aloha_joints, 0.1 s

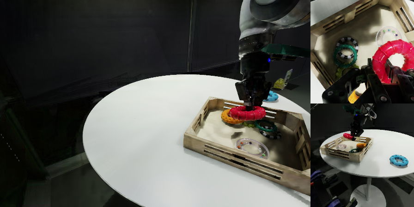R joints 3 12 4 -121 15 114 6, 471 117 90, -35 24 -91, 15 97 20, 29. Camera 281 573 350, 76 -43 -48, -51 -86 -5
[0.047, 0.215, 0.069, -2.120, 0.262, 1.993, 0.111, 0.33]

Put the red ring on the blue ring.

[0.012, 0.199, 0.041, -2.112, 0.220, 1.968, 0.053, 0.00]
